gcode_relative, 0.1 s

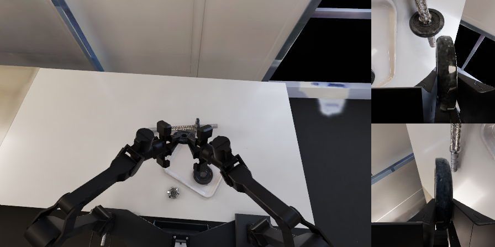R 322 -17 192, 56 70 -44, -63 1 -78, 13. L 327 32 185, 54 -70 -46, 64 -2 77, 13. Camera 58 -8 914, 43 2 -90, 7 -100 1

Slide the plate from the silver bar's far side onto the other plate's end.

T1 G91 G1 X0.0 Y0.1 Z-0.3 A0.0 B0.0 C0.0 S0.0
T2 G91 G1 X0.2 Y0.2 Z-0.8 A0.5 B0.3 C0.0 S45.2
